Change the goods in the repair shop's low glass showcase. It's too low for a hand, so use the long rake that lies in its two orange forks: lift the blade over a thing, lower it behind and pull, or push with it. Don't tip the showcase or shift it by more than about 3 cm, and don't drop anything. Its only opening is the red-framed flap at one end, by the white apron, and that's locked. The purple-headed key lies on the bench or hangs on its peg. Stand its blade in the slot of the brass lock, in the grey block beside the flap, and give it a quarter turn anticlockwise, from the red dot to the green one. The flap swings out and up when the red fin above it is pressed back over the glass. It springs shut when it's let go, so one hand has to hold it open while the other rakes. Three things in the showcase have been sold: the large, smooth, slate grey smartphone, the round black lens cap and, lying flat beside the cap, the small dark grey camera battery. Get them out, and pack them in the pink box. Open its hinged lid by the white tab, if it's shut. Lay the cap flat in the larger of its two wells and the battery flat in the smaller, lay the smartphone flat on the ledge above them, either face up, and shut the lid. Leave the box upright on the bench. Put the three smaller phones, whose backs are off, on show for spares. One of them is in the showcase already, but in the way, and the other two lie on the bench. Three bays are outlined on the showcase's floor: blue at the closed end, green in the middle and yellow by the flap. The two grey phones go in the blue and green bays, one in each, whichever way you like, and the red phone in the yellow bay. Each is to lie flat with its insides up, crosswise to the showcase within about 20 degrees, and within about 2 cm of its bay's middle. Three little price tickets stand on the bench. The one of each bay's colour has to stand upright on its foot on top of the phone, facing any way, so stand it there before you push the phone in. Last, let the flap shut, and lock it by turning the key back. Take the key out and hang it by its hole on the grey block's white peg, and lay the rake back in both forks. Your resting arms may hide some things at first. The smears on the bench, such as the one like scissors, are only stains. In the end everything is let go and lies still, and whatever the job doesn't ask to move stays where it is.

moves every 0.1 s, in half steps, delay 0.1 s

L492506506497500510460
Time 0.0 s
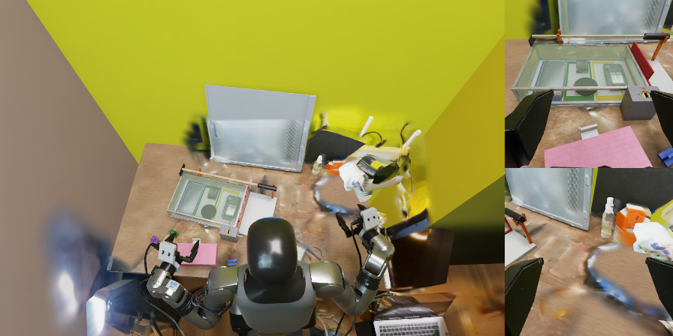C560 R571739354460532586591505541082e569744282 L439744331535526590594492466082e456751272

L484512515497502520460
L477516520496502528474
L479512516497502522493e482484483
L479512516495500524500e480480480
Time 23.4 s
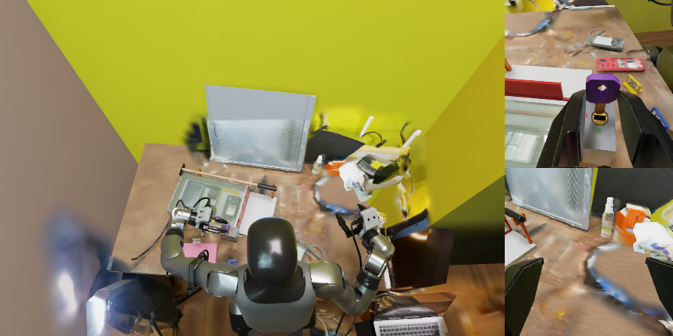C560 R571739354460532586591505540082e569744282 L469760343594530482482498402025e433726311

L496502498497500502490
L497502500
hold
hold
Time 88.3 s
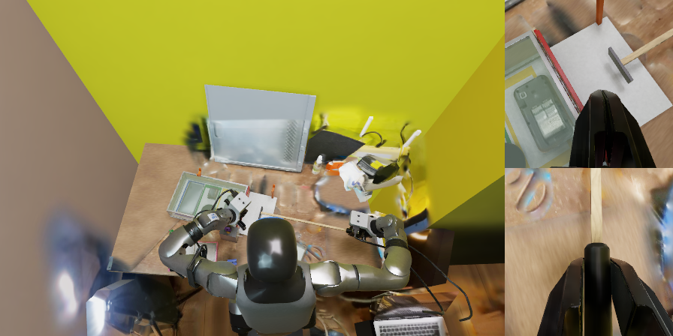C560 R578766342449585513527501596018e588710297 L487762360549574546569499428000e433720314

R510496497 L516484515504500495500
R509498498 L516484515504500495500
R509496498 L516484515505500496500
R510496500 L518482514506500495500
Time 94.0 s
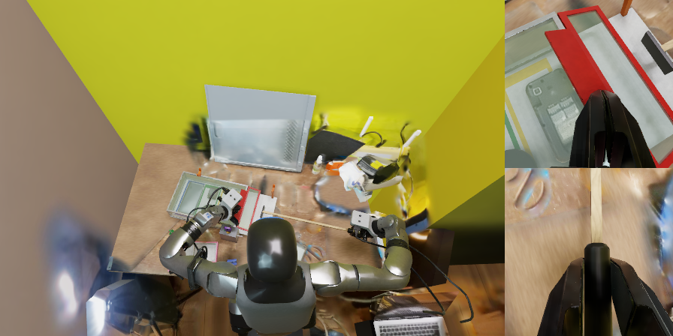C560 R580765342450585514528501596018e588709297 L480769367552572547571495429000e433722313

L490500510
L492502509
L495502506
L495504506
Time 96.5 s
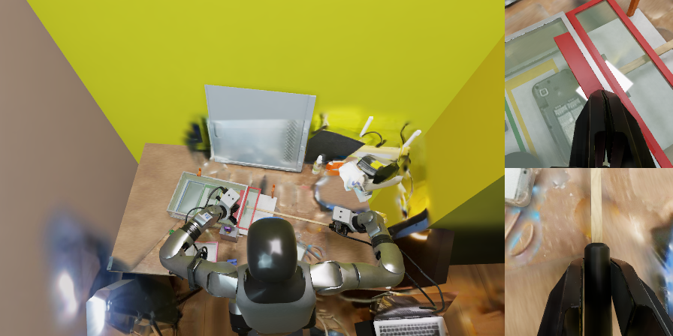C560 R564770348445582514527501596018e587715300 L479770368552570549571497429000e433723312

R481506504 L497504500
R476506505500496503490 L497504500
R478506504 L497504500
R478506504 L497504500
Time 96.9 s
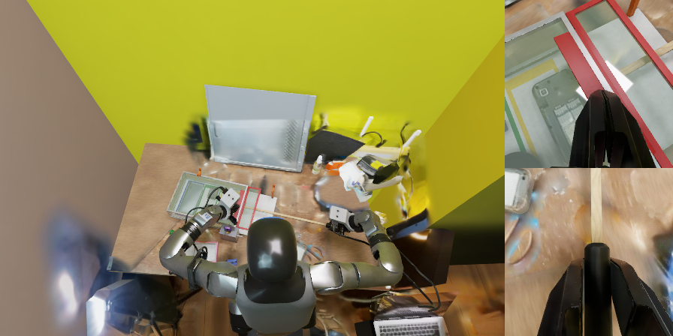C560 R562771349444582514527501596018e587716301 L479770368552570549571497429000e433723312

R480506503501498502490 L497504500
R481504502 L497504500
R488502501 L497504500
R493502500 L497504500
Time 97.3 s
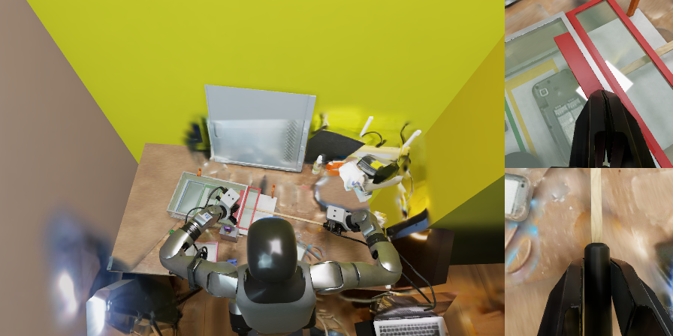C560 R560772350444581514527502596018e587717301 L479770368552570549571497429000e433723312

R493502500 L497504500
R493502500 L497504500
R494502499 L497504500
R493502500 L497504500
R493502500 L497504500
R494502499 L496504501
R494500499 L497504500
R493500500 L497504500
R493500500 L496504498
R494500499 L497504500
R493500500 L497504500
R494500499 L494504499
R494500499 L497504500
R496500501 L497504500
R494500502 L496504498
R494500502 L497504500
R494500502 L497504500
R494500502 L494504499
R494500502 L497504500
R494500502 L497504500
R496500501 L494504499
R496500501 L497504500
R496502501 L497504500
R496500501 L496504498
R484504505 L496504498
R472506506501498502490 L497504500
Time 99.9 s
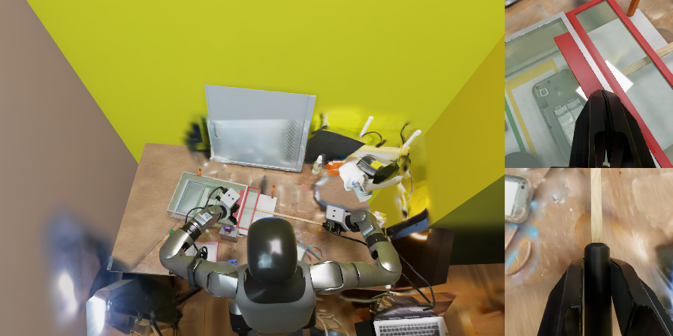C560 R559772350443581514526501596018e586718302 L479770368552570549571497429000e433723312

R462506509502498503490 L494504499
R459508506 L494504499
R459508509501498504490 L497504500
R458508507 L497504500
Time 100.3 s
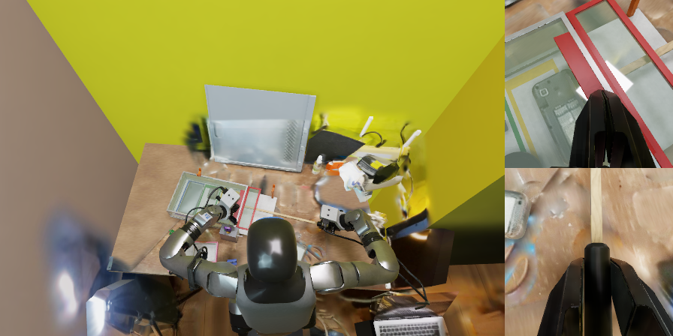C560 R553773351442580515526501596018e586720303 L479770368552570549571497429000e433723312

R459508509501496504490 L496504498
R458508507 L497504500
R460508507 L497504500
R465508506501498502490 L494504499
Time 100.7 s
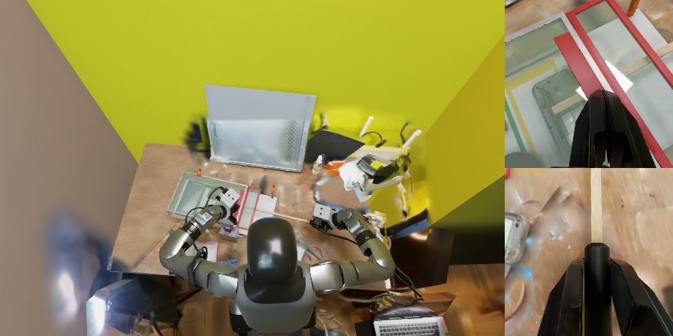C560 R547774353440579515526502597018e584723305 L479770368552570549571497429000e433723312

R471506504 L497504500
R474504502 L497504500
R475502504504496502490 L496504498
R475502504 L497504500
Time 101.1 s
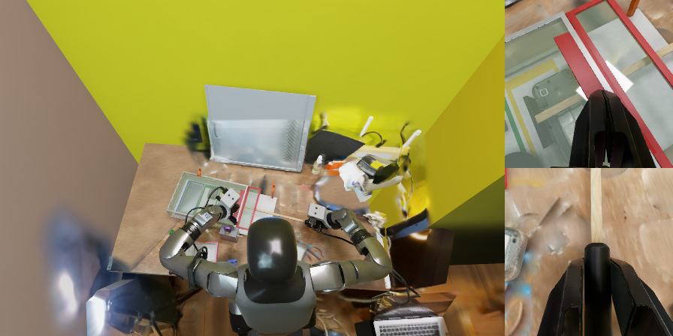C560 R543776354440578515526502596018e583725307 L479770368552570549571497429000e433723312

R476502505 L497504500
R478500504 L494504499
R484500502 L494504499
R487498500 L497504500
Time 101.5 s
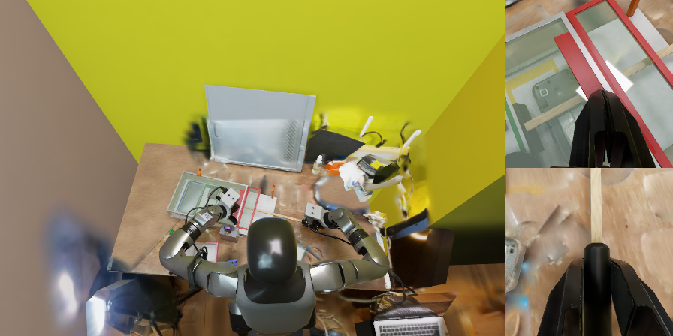C560 R540776354439578515526502597018e582726308 L479770368552570549571497429000e433723312

R488498501500496493490 L497504500
R488500501497496482490 L496504498
R490500500498498484490 L497504500
R493502498498498491490 L497504500
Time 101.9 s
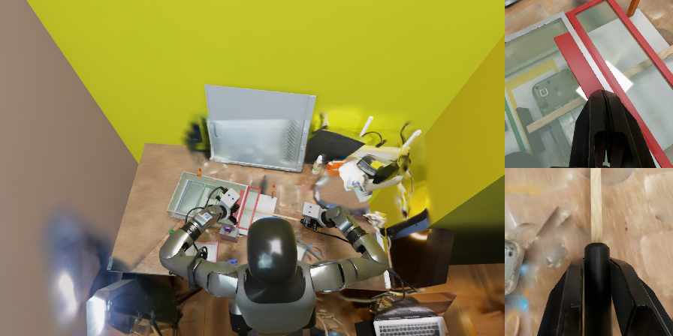C560 R539776355442580514526501597018e582725309 L479770368552570549571497429000e433723312

R495500496 L494504499
L497504500
L497504500
L496504498
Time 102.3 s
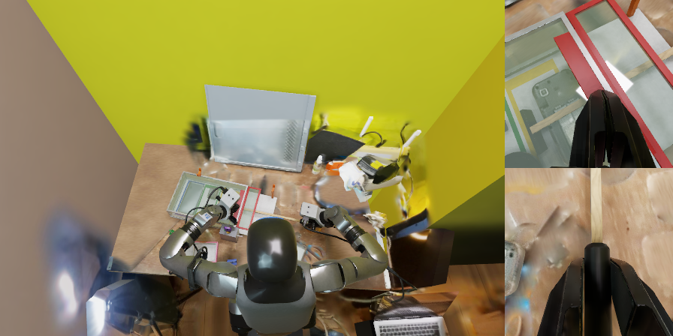C560 R539776355445582514526501597018e582725310 L479770368552570549571497429000e433723312

L497504500
L497504500
L494504499
L497504500
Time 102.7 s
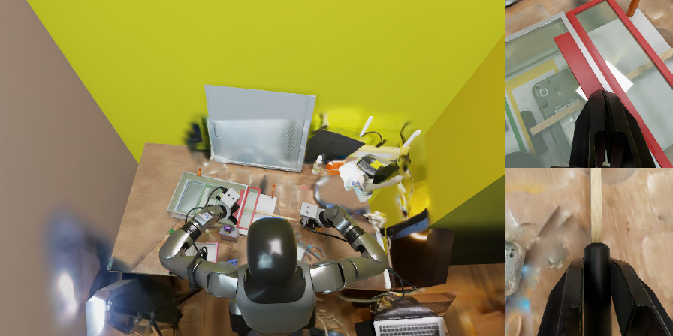C560 R539776355445583514525501597018e582725310 L479770368552570549571497429000e433723312

L497504500
R507500500 L496504498
R516498498499500498490 L496504498
R525496496 L497504500
R528496497498502497490 L494504499
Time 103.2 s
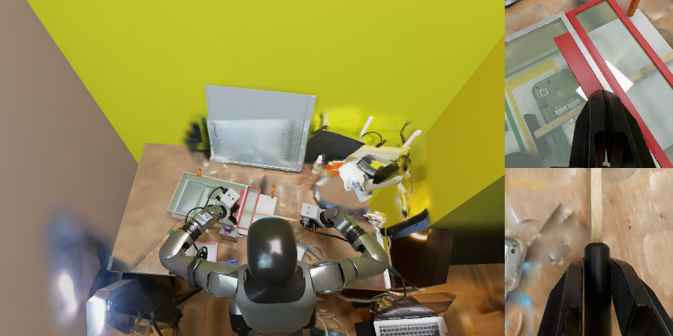C560 R540776354446583513524501597018e582725309 L479770368552570549571497429000e433723312

R535496494498504497490 L494504499
R544496492499504496490 L497504500
R550494490499504496490 L496504498
R551490491499504496490 L496504498
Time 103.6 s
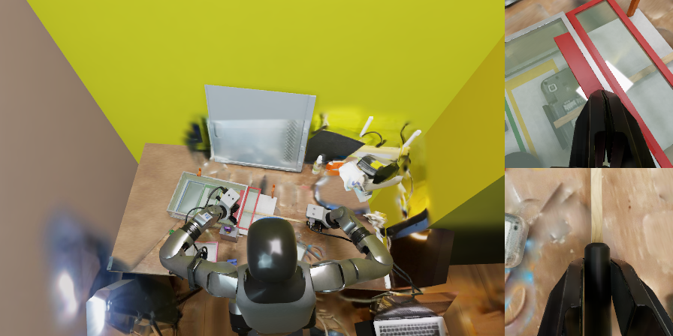C560 R546775352448585512524501597018e584722307 L479770368552570549571497429000e433723312

R551486491499502496490 L497504500
R553484490499502496490 L494504499
R552482493499502496490 L496504498
R551484491499504496490 L497504500
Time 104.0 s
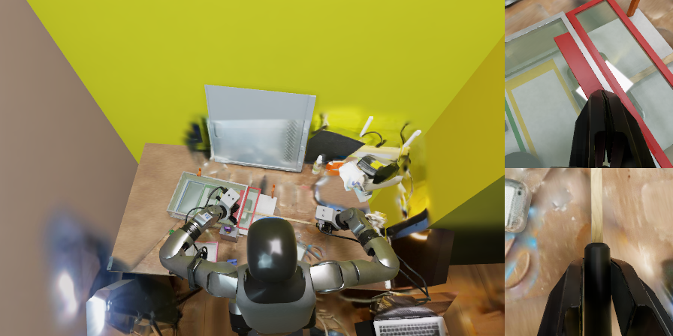C560 R555774350452587511524501597018e586717304 L479770368552570549571497429000e433723312

R554482489499504496490 L497504500
R552482489499504496490 L496504498
R540484493 L497504500
R532486496 L497504500
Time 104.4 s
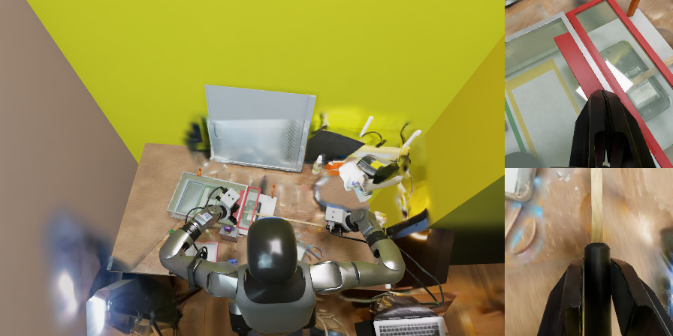C560 R562772347454588510524502597018e587713302 L479770368552570549571497429000e433723312

R529486496502504499490 L496504498
R528486497 L497504500
R523488498 L497504500
R520490500503504500490 L494504499
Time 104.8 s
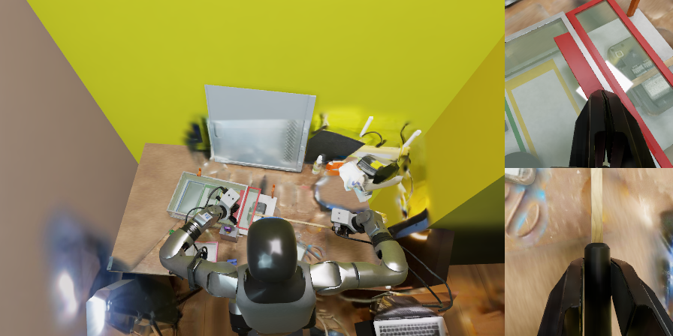C560 R567770346456589510525502597018e588710300 L479770368552570549571497429000e433723312

R518488501 L497504500
R518488501502504499490 L497504500
R520490500 L496504498
R516492501 L497504500
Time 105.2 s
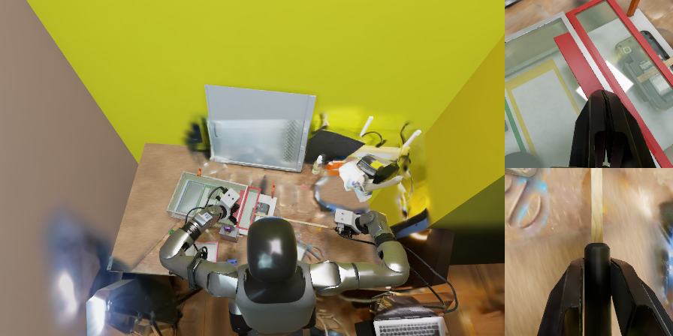C560 R570769344457590510525502597018e588709299 L479770368552570549571497429000e433723312

R511494502 L497504500
R507494502 L494504499
R505494504 L497504500
R504494505 L496504498
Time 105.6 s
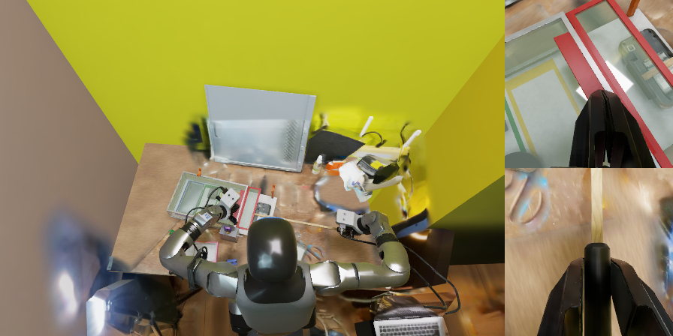C560 R571769344457590510526502597018e588708299 L479770368552570549571497429000e433723312

R505496506 L496504498
R505496506 L497504500
R504496505 L494504499
R504496505 L494504499
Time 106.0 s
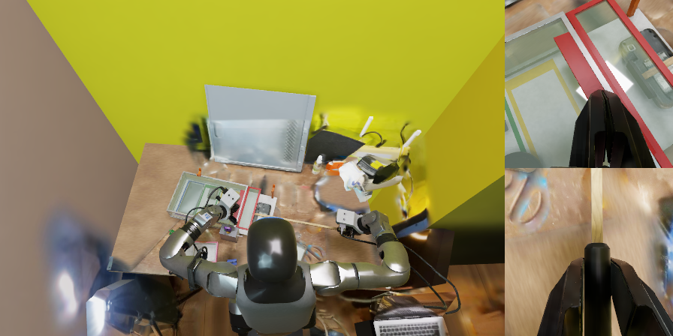C560 R571768344457590510526502597018e588708299 L479770368552570549571497429000e433723312

R504496505 L497504500
R505496504 L497504500
R504496505 L496504498
R504496505 L497504500
R504496505 L497504500
R504496505 L496504498
R504496505 L497504500
R504496505 L497504500
L494504499
L497504500
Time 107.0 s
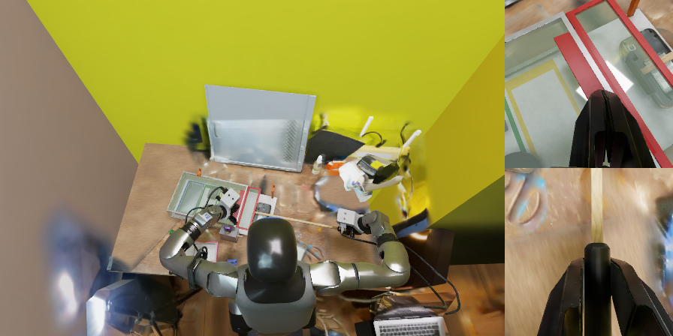C560 R572768344457590511527501596018e588708299 L479770368552570549571497429000e433723312

L497504500
R496502501501502502490 L496504498
R490506500502500506490 L497504500
R492504499504500512490 L497504500
R494502499505500516490 L496504498
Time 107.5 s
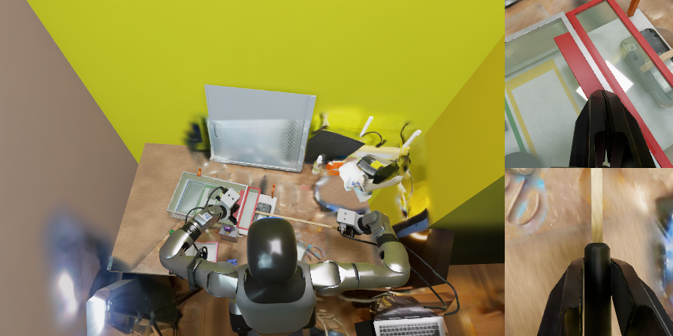C560 R571768345456589512527501596018e588708299 L479770368552570549571497429000e433723312

R502500499504500512490 L497504500
R498500501502500506490 L497504500
R509496496 L494504499
R518494491 L497504500
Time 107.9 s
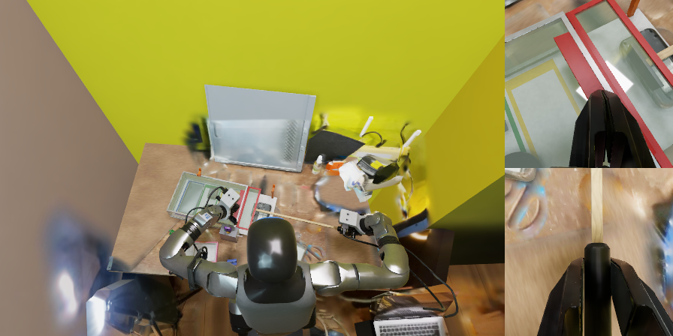C560 R571768345451586513527500596018e588710298 L479770368552570549571497429000e433723312

R527490490499502498490 L497504500
R528486491 L496504498
R527486490499500496490 L496504498
R524490492 L497504500
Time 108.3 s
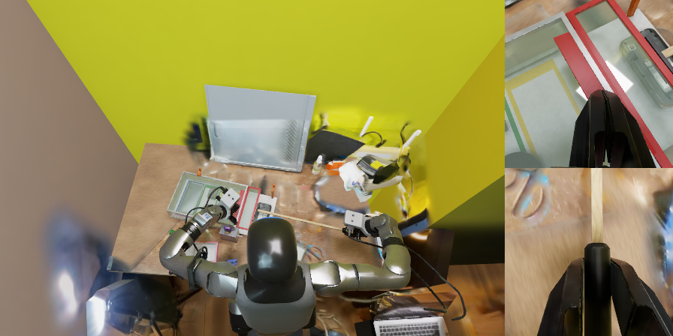C560 R575767343452587513528501596018e588708297 L479770368552570549571497429000e433723312

R522490489500504497490 L499502498
R524490485500508500490 L500498497
R524490482500510500490 L503494498
R522486489503510500490 L504490499
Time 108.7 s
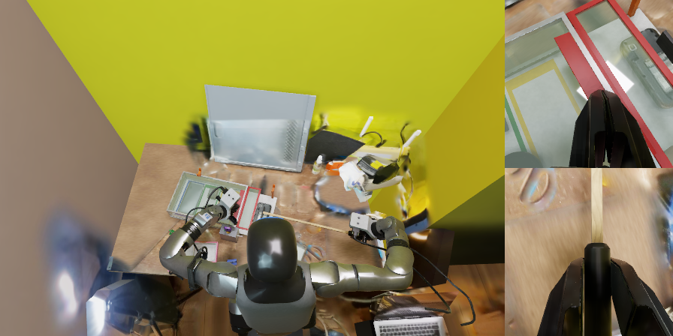C560 R580765339454588512530502595018e588705296 L479770368551570549571497430000e433723313

R524488485502510499490 L506486498
R523486488502510499490 L508486497
R524486489503510498490 L512482499
R517490492504508499490 L511482502
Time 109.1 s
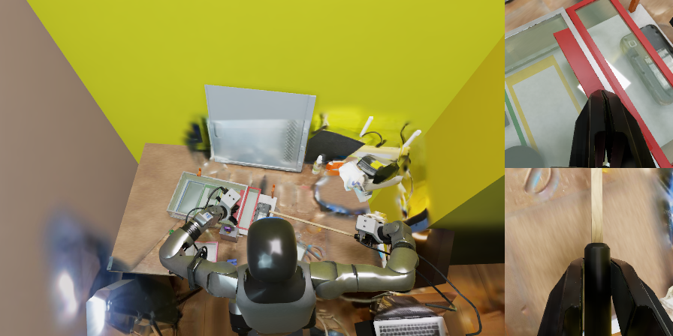C560 R585763336456589514536503593018e588701295 L478769368549572548572498430000e433722313

R518490491504508499490 L514482502
R520488490503510500490 L516484501
R528488487502512499490 L516484501
R526488488503512498490e499492488 L518484501
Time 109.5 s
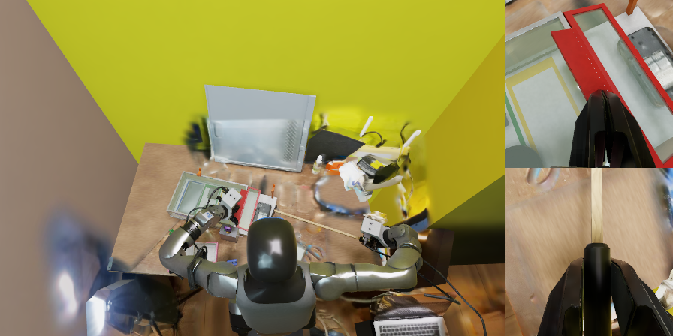C560 R588762333457589516539503592018e587697295 L479769367549572548572498431000e433722313

R527486490503512498490e501498482 L518484501
R527484490503512498490 L518484501
R530484490503510498490 L520482503
R525492484500508497490 L515482504
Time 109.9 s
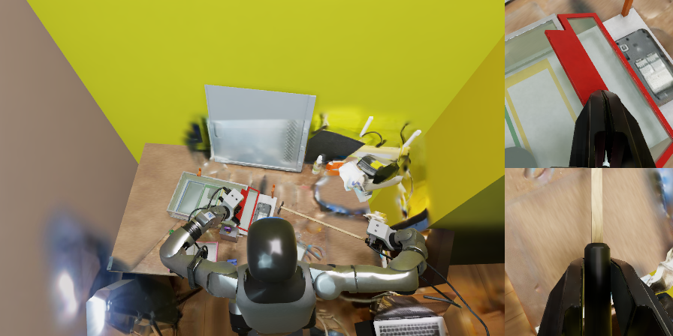C560 R592760330460589520546501589018e587696293 L481768367549573548572497431000e433722314

R517498490 L524478502
R510502490 L530474500
R507504490 L534474499
R506506488 L533472498
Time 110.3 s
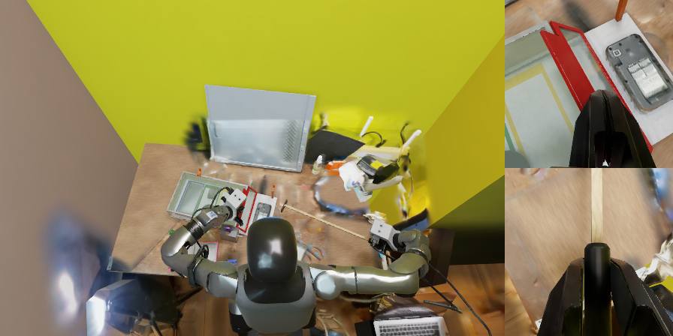C560 R594758330461589521547500588018e587696292 L484767366549573548572497430000e434723315

R506504491 L533468498
R506506491 L536466498
R504506489 L533468498
R506506488 L532478496505488496515
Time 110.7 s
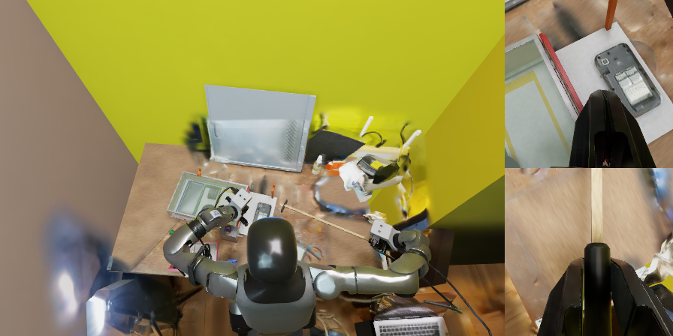C560 R594758330461589521547500588018e587696292 L489764365549573548572498431000e436724317

R506504488 L531486494505474496515
R506504491 L538486491504466495526
R506504491 L532484493506462495517e531548512
R504506489 L530482493506462495524e537552510
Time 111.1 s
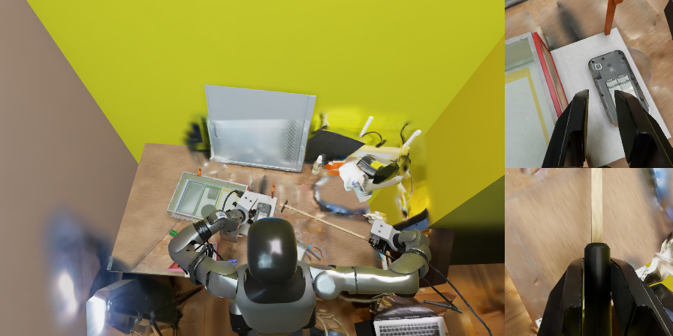C560 R594758330461589521547500588018e587696292 L493764363540573555582498443025e439728319

R504506489 L528480494506462495517
R504506489 L523488500508466497524
R504506489 L519502498505472496516
R506506488 L515512496505478496508
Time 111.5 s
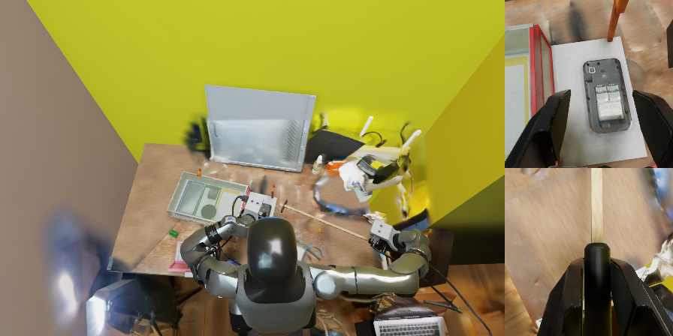C560 R594758330461589521547500588018e587696292 L498765362528572564592498462055e445736320

R506506488 L513506500506482498500
R506506488 L511504502506490498516
R506504491 L508506504506494498516
R506504491 L506508505506498498509
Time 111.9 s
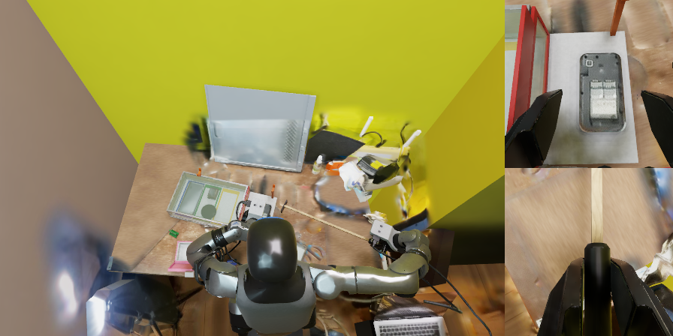C560 R594758330461589521547500588018e587696292 L499768361521572566596498471070e449741319

R506504491 L509506506505500496500
R506506491 L509502506
R507506490 L510502503
R506506488 L510502503
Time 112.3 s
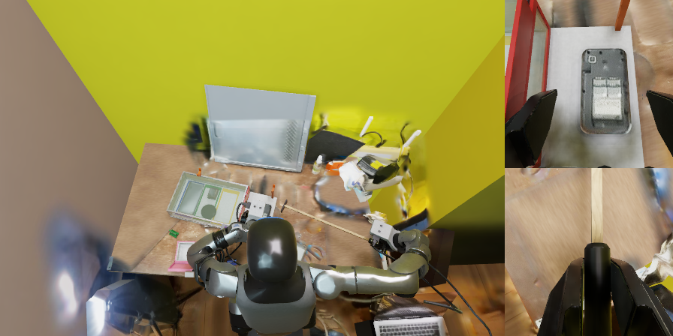C560 R594758330461589521547500588018e587696292 L499771361520572567596499473075e449742318

R506506488 L510500503
R507504490 L511498504
R506504491 L511498504
R506504491 L512498503505500496500e511512494
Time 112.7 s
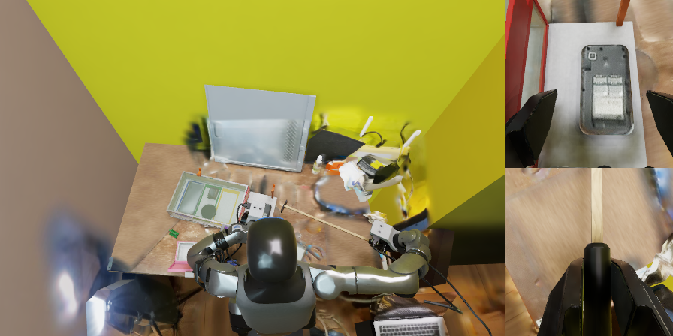C560 R594758330461589521547500588018e587696292 L499773361520572567596499473075e449743317

R506504491 L510498503e510512493
R507506490 L509496506
R507506490 L506494508506500498500
R506506488 L509496506
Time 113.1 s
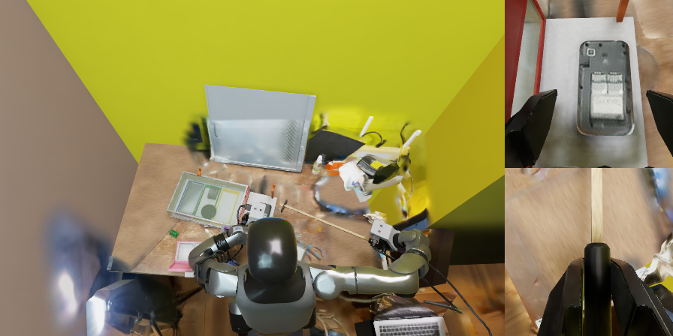C560 R594758330461589521547500588018e587696292 L499775361519572567596499473075e450744316

R507504490 L510498503
R506504491 L510500503
R506504491 L511498504
R506504491 L511492504
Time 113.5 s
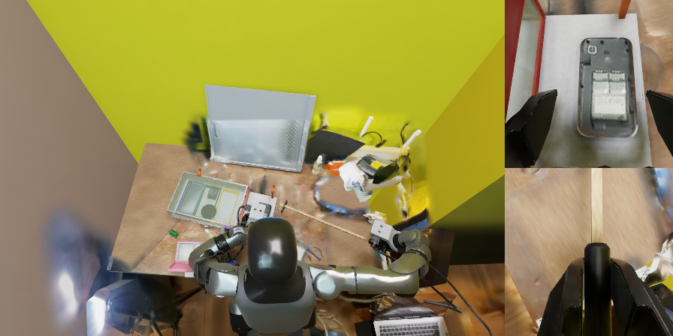C560 R594758330461590521547500588018e587696292 L499777361519572567596500474075e450745315

R506506491 L512490503504500495500
R506506491 L511488502504500495500
R504506489 L510488503
R506504491 L508488504
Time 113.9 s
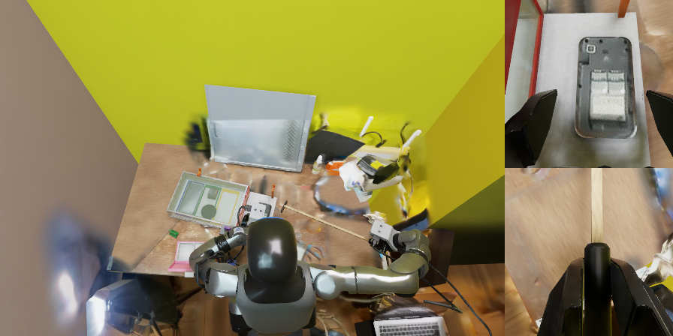C560 R594758330461590521547500588018e587696292 L499777361519572567597499474075e451745315

R506504491 L510488503
R506504491 L510488503
R506504491 L510488503
R506504491 L511486504
R506504491 L511486504
R506504491 L508488504
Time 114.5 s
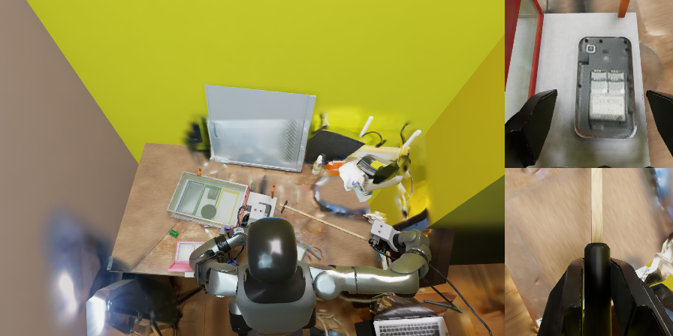C560 R594758330461590521547500588018e587696292 L500777361519571567597499474075e451745315

R506504491 L508488504
R506506491 L508488504
R506506491 L508488504
R506504491 L508488504
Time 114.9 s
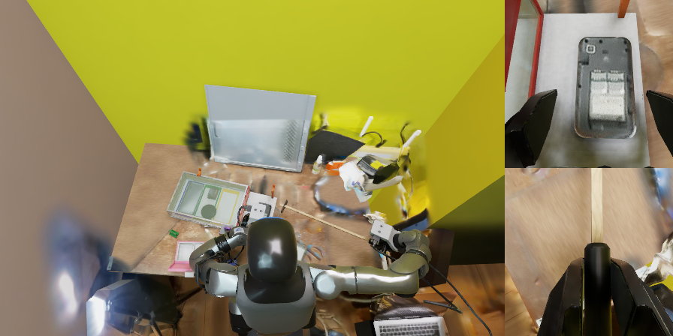C560 R594758330461590521547500588018e587696292 L500777361519571567597499474075e451745315

R505502494 L508488504
R504502495 L505490504
R504502495 L504494502
R504504495
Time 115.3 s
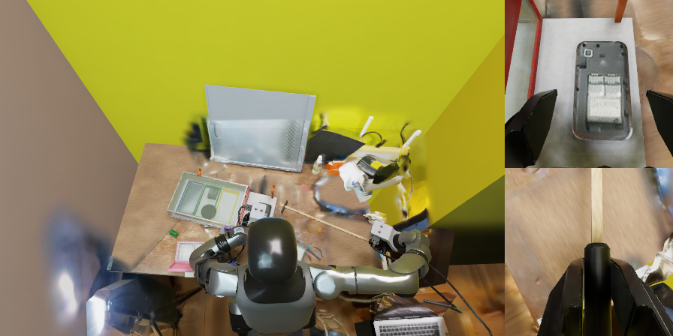C560 R594759329461590521547500588018e587696292 L500776361520570568596498474075e451745315

R502504493
R504504492
R504504492
R504502495
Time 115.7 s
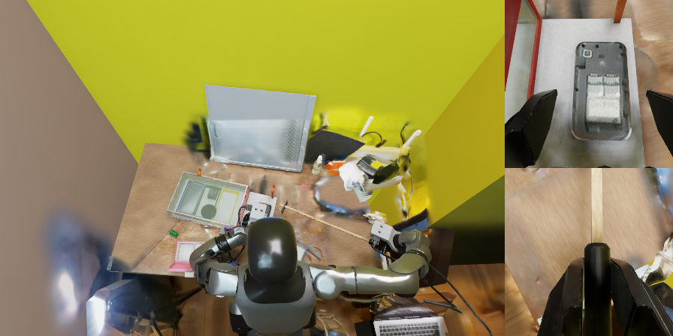C560 R594759329461590521547500588018e587696292 L500776361520570568596498474075e451745315

R504502495
R504502495
R504502495 L501502502
R504504495 L501506504
R505504494 L501510504
R504504492 L499512506
